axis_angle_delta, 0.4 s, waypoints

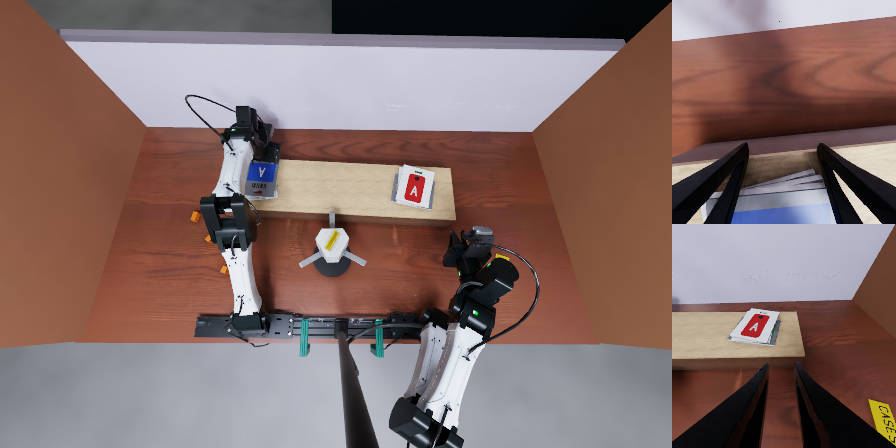R 247 -314 206, 93 -5 -37, -5 -100 1, 27. L 569 269 95, 41 -8 -91, -14 -99 3, 69. Camera 23 32 896, 34 -1 -94, 1 -100 1

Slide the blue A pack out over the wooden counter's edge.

right position: 0.1 0.1 0.0; rotation: 0.52 -0.11 0.85 0.3; gripper: 2.8
left position: -1.0 0.6 1.0; rotation: 0.73 -0.10 0.67 1.8; gripper: 7.0
